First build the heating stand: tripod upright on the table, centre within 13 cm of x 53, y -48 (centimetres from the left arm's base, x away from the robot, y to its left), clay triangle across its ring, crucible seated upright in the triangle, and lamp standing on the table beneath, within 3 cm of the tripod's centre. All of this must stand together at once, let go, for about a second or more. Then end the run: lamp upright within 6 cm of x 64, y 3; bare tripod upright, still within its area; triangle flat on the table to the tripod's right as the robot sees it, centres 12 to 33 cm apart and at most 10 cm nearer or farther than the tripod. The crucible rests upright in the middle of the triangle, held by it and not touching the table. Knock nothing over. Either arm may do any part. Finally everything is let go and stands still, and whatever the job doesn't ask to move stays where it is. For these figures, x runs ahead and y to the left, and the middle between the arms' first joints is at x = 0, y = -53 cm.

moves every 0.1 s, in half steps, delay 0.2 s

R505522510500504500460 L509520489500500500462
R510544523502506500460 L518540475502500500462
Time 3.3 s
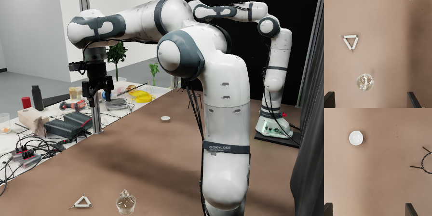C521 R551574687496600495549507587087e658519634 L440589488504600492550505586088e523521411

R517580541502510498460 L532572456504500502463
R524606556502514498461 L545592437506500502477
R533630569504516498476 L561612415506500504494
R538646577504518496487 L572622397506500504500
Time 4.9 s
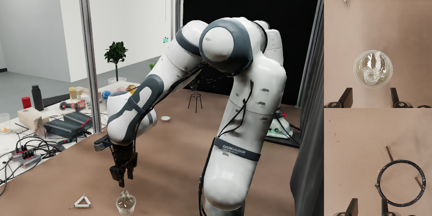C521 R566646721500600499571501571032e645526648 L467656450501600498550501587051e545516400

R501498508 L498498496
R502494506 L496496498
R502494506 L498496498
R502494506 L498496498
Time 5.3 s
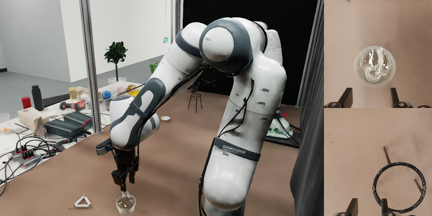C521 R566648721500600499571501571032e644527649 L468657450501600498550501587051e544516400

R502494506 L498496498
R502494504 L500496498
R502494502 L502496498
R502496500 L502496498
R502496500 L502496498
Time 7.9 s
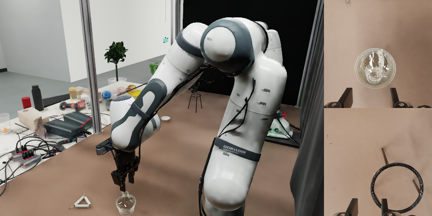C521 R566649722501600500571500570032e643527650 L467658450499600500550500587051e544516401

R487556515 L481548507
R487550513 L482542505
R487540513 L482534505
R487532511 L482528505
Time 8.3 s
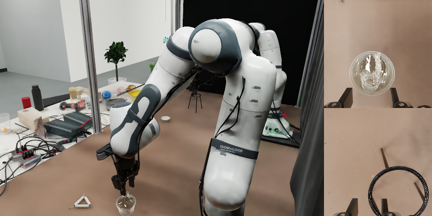C521 R566656723502600500571499570032e641529651 L467664451500600501551499586051e538517403

R487524511 L482520505
R487520511 L484514505
R487518511 L484510505
R487518511 L484510503
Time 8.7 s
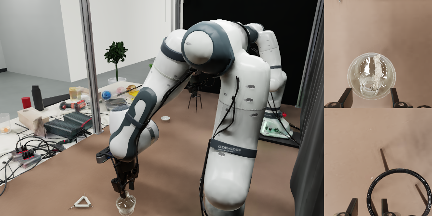C521 R566657723502600500571499570032e640530652 L467666451501600500551499586051e535517404

R489516509 L486510503
R490512505 L492510503
R490506503498500502468 L496506502
R490498501498500502468
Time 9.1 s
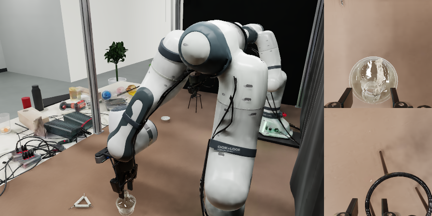C521 R566660724501600501572499570032e639531653 L465667451500600499550501587051e533517404

R490496499498500502470
R494496500498500502485 L500496498
R500496498498500500492 L502496498
R502498498500500500492 L502496498
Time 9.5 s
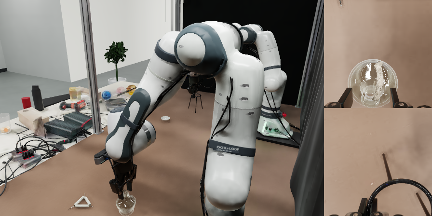C521 R565660724500600500572500570008e638531654 L465668451500600499550500587051e531518405

R502498498500500500492 L502496498
R502498498 L502496498
R502498498 L502496498
R502498498 L502496498
R502498498 L500496498
R502498498 L500496498
R502498498 L500496498
R502498498 L502496498500500500460
R502498498 L502496496500500500460
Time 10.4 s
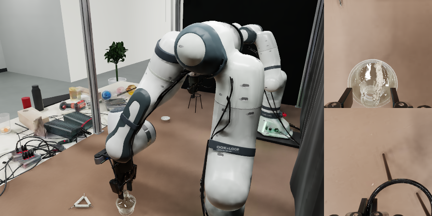C521 R565660724500600500572500570008e638531654 L465668451500600499550500587051e531518405

R502498498 L502498496500500500460
R502498498 L504500496500500500466
R502498498 L504500496500500500478
R502498498 L504500496500500500478
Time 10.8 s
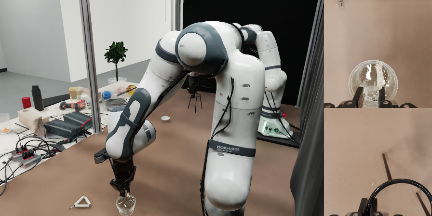C521 R565660724500600500572500570008e638531654 L465667451500600499550501587023e532518404

R502498498 L502500498500500500478
R502498498
R502498498
R502498498
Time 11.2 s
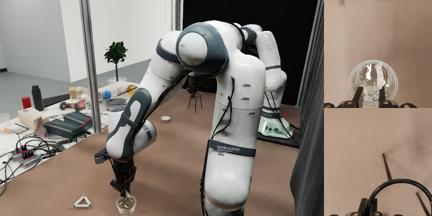C521 R565660724500600500572500570008e638531654 L465667451500600499550501587023e532518404

R502498498
R502498498
R502498498
R502498498
R502498498
R502498496
R502498498
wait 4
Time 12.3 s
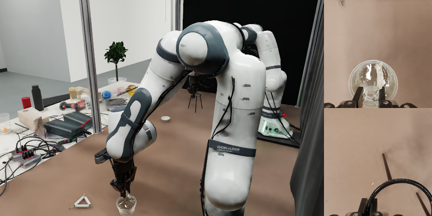C521 R565660724500600500572500570008e639531653 L465667451500600499550501587023e533518404

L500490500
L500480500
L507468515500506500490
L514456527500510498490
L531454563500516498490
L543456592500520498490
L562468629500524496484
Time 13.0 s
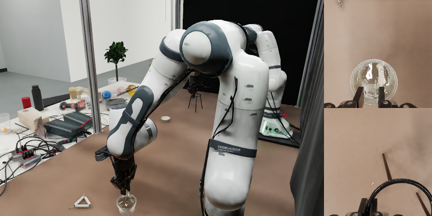C521 R565660724500600500572500570008e639531653 L465664453499600499552501586020e535517404

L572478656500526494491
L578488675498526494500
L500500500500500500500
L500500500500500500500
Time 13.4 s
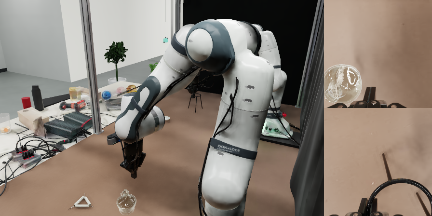C521 R565660724500600500572500570008e639531653 L475657474496600501564502577001e540517405

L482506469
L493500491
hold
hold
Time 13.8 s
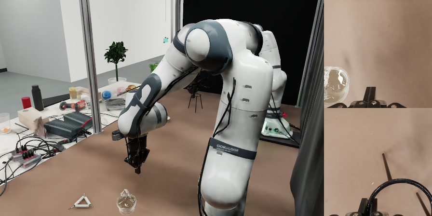C521 R565660724500600500572500570008e639531653 L475657473497600500563502578001e540517406

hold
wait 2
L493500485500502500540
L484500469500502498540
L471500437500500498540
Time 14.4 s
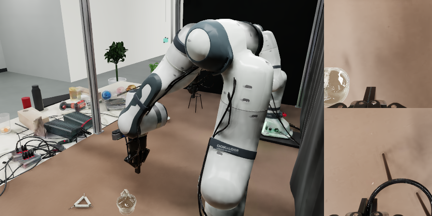C521 R565660724500600500572500570008e639531653 L475657473496600500564502577001e540517405

L459500414500498498537
L457502408500496496524
L461502413500496496511
L469510431
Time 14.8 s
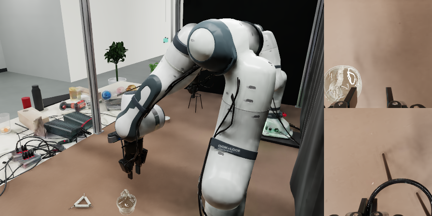C521 R565660724500600500572500570008e639531653 L470657464497600500565502576049e541517404

L476516444
L485526461500498496500
L488534469
L491542481
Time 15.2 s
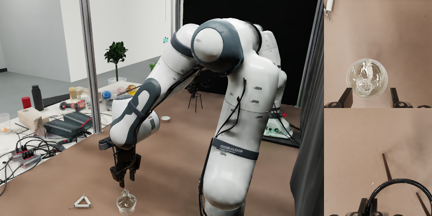C521 R565660724500600500572500570008e639531653 L466659454498600500564502577050e541516402

L493548489
L493550493
L492550495
L490544495
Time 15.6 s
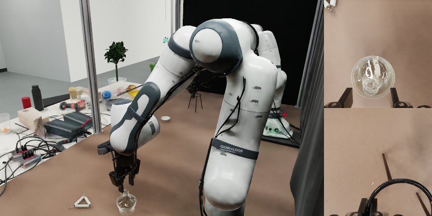C521 R565660724500600500572500570008e639531653 L466662452498600501564501577050e539517403

L490538497
L490528497
L490522497
L490518497
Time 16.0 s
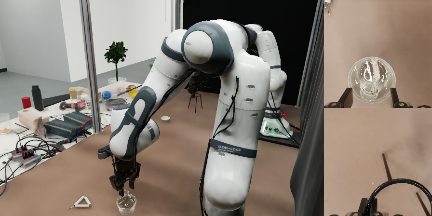C521 R565660724500600500572500570008e639531653 L466666452498600501564500577050e535517404

L488516497
L488516497
L490516497
L490514499
L492512501
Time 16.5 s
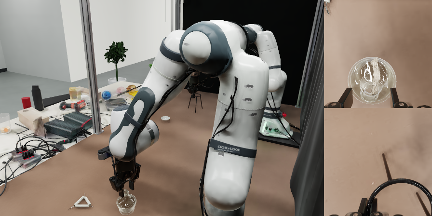C521 R565660724500600500572500570008e639531653 L466666452498600500565501576050e534517404

L494506504
L496502504
hold
hold
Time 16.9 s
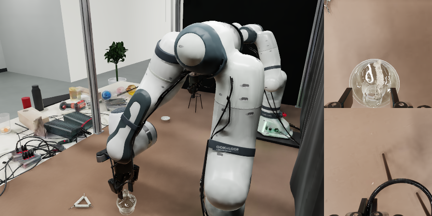C521 R565660724500600500572500570008e639531653 L465669452500600500564500577050e531518405

L502496498500502500460
L504496498500502500460
L504496498500502500460
L504496498500502500466
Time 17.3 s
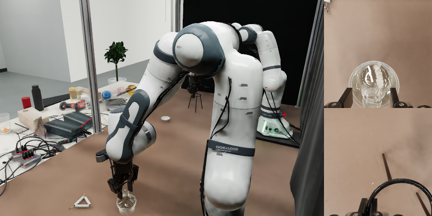C521 R565660724500600500572500570008e639531653 L464669452500600500564500577035e530518405

L504496498500502500477
L504496498500502500477
L504496498500502500477
L504496498
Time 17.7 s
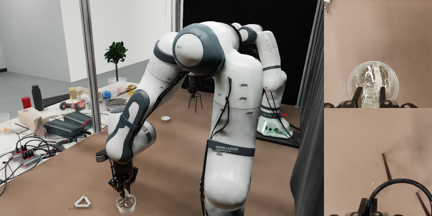C521 R565659724500600500572500570008e639531653 L464669452500600500564500577024e530518405

L504496498
L504496498
L504496498
L502496498
L502496498
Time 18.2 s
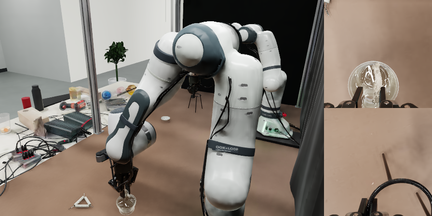C521 R565659724500600500572500570008e639531653 L465669452500600500564500577024e531518405

L502496498
L502496498
hold
hold
hold
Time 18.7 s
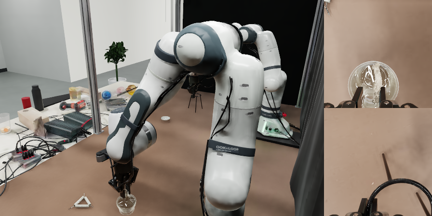C521 R565659724500600500572500570008e639531653 L465668452499600500565501576024e531518405

hold
hold
hold
L500490502
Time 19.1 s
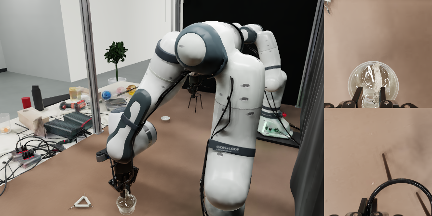C521 R565659724500600500572500570008e639531653 L465668451499600500564500577024e532518404

L500480502
L505468516500504500490
L510458531500510500490
L523458564500514500490
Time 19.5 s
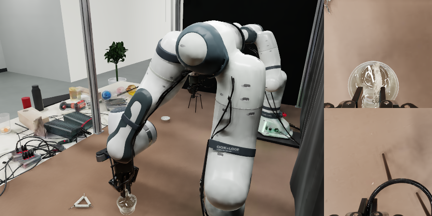C521 R565659724500600500572500570008e639531653 L465667451500600500564500576024e533517404

L535462593500518500490
L550472630500522500490
L560482657500522500490
L566492676500524500490
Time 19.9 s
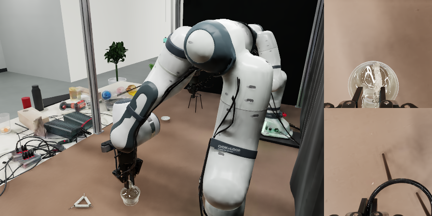C521 R565659724500600500572500570008e639531653 L469661460500600500571500571024e538517404

L567502686500524498490
L565512690498526498490
L561520693498526496490
L559524697498526496490
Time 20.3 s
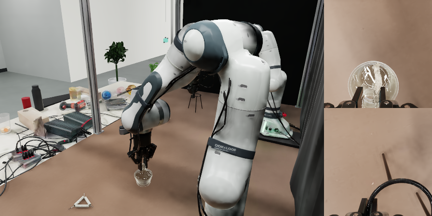C521 R565660724500600500572500570008e639531653 L484656487498600501581501558024e537518409

L556526701498524494490
L558528703498524496490
L558528703498524496490
L556532699498522496490
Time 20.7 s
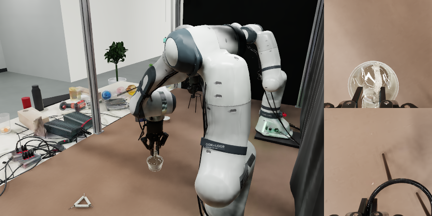C521 R565660724500600500572500570008e638531653 L495656513498600500590501545024e528523420

L553536693498520496490
L541544670498516498490
L528550649498514498490
L509560611500508500490
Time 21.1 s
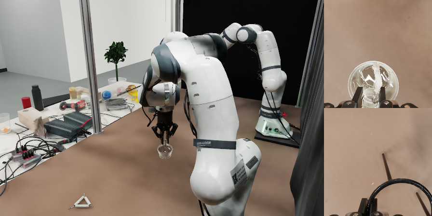C521 R565660724500600500572500570008e638531653 L506656536500600500595500533024e521530432

L495564582
R500490500 L482564551
R500480500 L477558532
R497464484500496500492 L476550522498496504490
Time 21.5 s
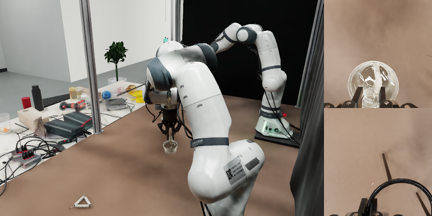C521 R565659724500600500572500570008e639531653 L512661551502600500597498525024e517540443

R492452469500490500492 L476542518500496504490
R486446429500484500492 L478536518500496504490
R478440396500480500492 L480532519500496504490
R471442355502476500492 L480530519502494504490
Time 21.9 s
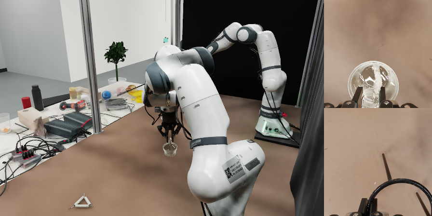C521 R562656722500600499570500571008e639530651 L512664552502600499597498525024e516542445

R470448327502474500493 L480530519502496504490
R471454309504474500492 L481530517500496504525
R476458303504474500492 L481530517500496504525
R477460306504474500492 L487528517500496502525
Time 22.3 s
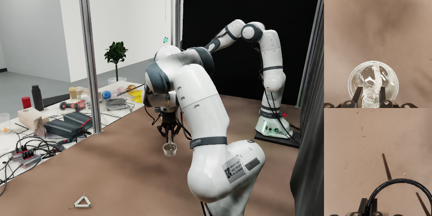C521 R554650703500600499561501579008e641527645 L511664552501600499597499525024e515543446

R477462312504472500493 L493522513500496502518
R476462318504472500492 L497504508500498500505
R474464321506470500493 L500484502
R472464323506470500492 L497462492500494500500
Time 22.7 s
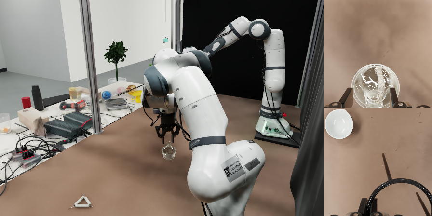C521 R545645669500600498547502588008e645523635 L509667554500600500596500527049e514545448

R472464323506470500492 L491446483500486500500
R468464325506470500492 L475442456498478500476
R462462328506468500492 L460442429498470500476
R457462330506468500492 L434456394498464498476
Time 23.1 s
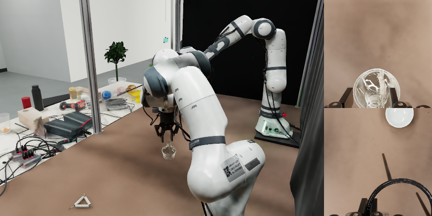C521 R539642643500600498533502594008e646522630 L508665556499600501595501531049e514545447

R451464332504470500492 L417470363498458496491
R445472331504470500492 L400488340498454496500
R439478329504470500493 L393498331500452498500
R433482328504472500492 L391506327502448498500
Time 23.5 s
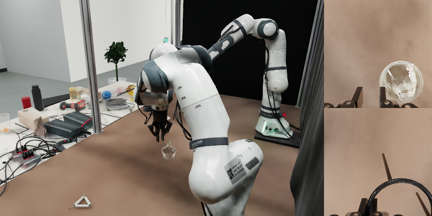C521 R533635612500600498514502599008e643523624 L494660544499600499587501550025e513539440

R432482326504474500492 L395510329504446498500
R430482324502474500492 L399510331504444498500
R428480324502476500493 L401510334504444500500
R428482326502478500493 L401508336504444500500
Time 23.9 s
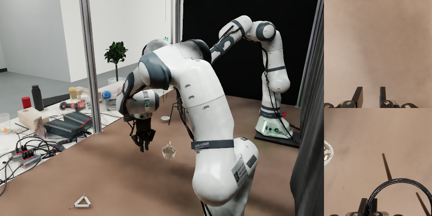C521 R526631584500600499498501600008e635528619 L474664521500600498571501571025e511533429

R425484328502480500493 L403508338504442500500
R430494348502482500492 L402508340504444498500
R435502364500484500492 L402508344504444498500
R446516403500490502492 L402510346504446500500
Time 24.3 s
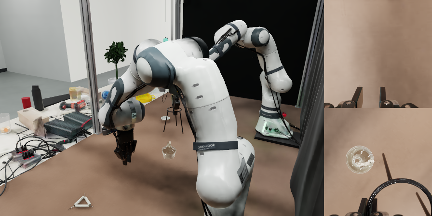C521 R518629557501600500485500599008e624537611 L455667499500600498548502588025e509530422

R455524434500494502492 L402512350506448500500
R466516467 L407512356506450500500
R477506488 L411516362506454500500
R484494497 L423520384506458498500
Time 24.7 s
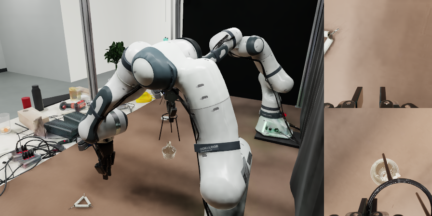C521 R513633544501600500480500598008e616546605 L436670476500600497524503597025e505530416

R488488501 L436526403506462498500
R492486499 L453528434506470498500
R492490499 L467528457506478498500
R496492498 L485520483506486498500
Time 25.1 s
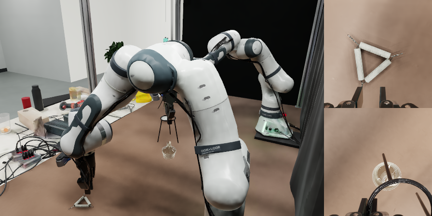C521 R512633544501600500480500598008e614548604 L424673459500600497506503600025e501532412

L496512496508492499500
L502504500508494501500
L504498498506494500500
R498504504 L506496496506494500500
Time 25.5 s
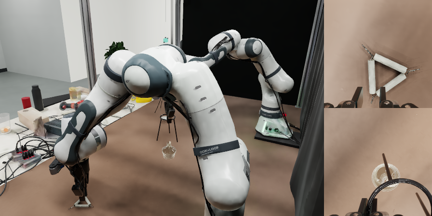C521 R511631543500600501480499598008e614548604 L421676457500600497503503600025e498533412

R498502502 L506496496506496498500
L508496495506496500500
L509496493
L510496495
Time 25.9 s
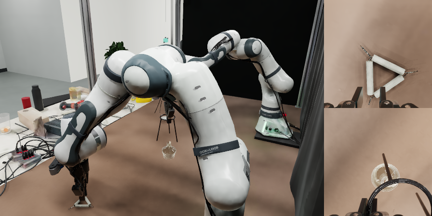C521 R511632544500600500481500598008e614548604 L421676457500600498500502600025e498534412

L510494495
L508492499
L506490500
L504492500
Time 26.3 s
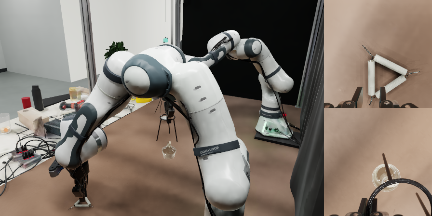C521 R511632544500600500480500598008e614548604 L421677456500600500500500600025e499533411

L502496500
hold
hold
hold
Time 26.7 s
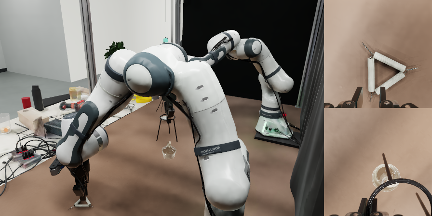C521 R511632544500600500480500598008e614548604 L422675456500600500500500600025e499533411

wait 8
R510508497 L490512501
R519516491 L482522501
R521534492 L478534500
R521550494 L474542502
R512568497 L474546502
R506580498 L478546502
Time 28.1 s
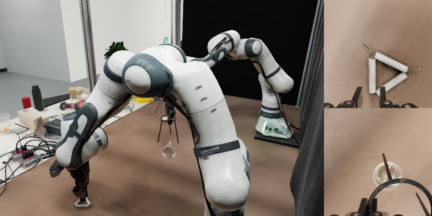C521 R513634543501600500479500598008e614549604 L422677456501600500500500600025e498534411

R502586502 L480540500
R500588504 L482534501
R500576504 L482526499
R500562504 L482520499
